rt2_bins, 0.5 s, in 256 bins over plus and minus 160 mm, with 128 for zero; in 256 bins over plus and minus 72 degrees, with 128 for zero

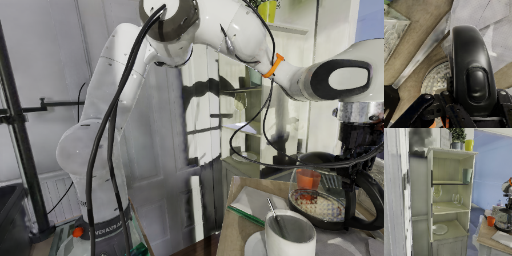R 551 -364 143, 0 0 -100, -98 20 0, 38. Camera 5 -453 391, 52 83 -19, 84 -54 -6

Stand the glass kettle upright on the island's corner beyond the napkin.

0 128 129 146 128 128 128 254
